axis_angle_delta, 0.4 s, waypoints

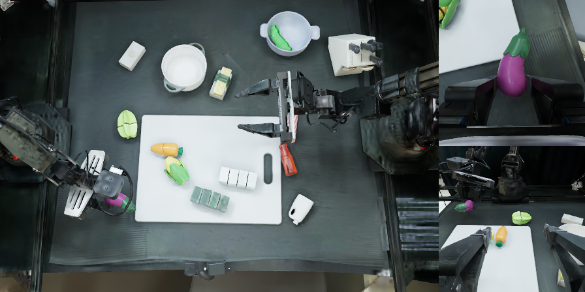R 16 -59 189, -1 100 -4, 100 1 1, 61. L -152 240 69, -26 -41 -87, -95 29 14, 32. Camera -281 -12 1048, 25 0 -97, -2 -100 -1

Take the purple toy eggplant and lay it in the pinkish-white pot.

left position: 4.6 -7.9 4.6; rotation: -0.82 0.39 0.41 29.0; gripper: 2.0
